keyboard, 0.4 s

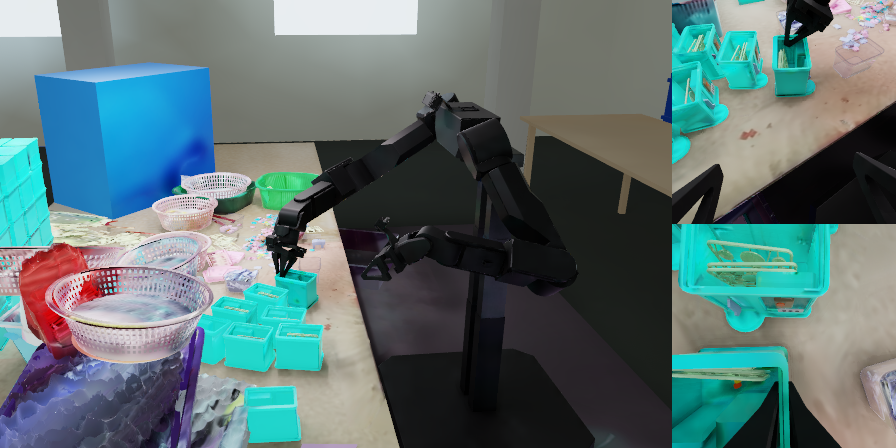R -156 749 1623, -20 88 -43, -90 1 43, 6. L 93 668 1499, -77 57 30, 37 0 93, 99. Camera 823, 0 34 94, 100 0 0

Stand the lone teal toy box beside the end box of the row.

R> z30 L> x1
